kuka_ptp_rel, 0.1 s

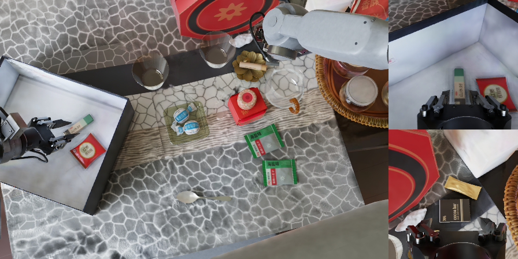R joints 9 49 -87 68 149 -4 42, 553 -354 62, 27 -19 -94, -57 -82 0, 87. L joints 36 -61 1 -50 6 0 58, 511 210 18, 21 -58 -79, -94 -34 1, 34. Camera 124 11 1200, 24 -8 -97, -31 -95 0

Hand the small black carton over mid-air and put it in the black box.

R: PTP_REL {A1 -1.07, A2 1.04, A3 0.01, A4 -2.18, A5 -0.03, A6 -0.30, A7 -1.13}
R: GRIP(87.7)
L: PTP_REL {A1 0.48, A2 1.00, A3 -0.30, A4 -2.47, A5 -0.49, A6 1.67, A7 0.68}
L: GRIP(35.2)
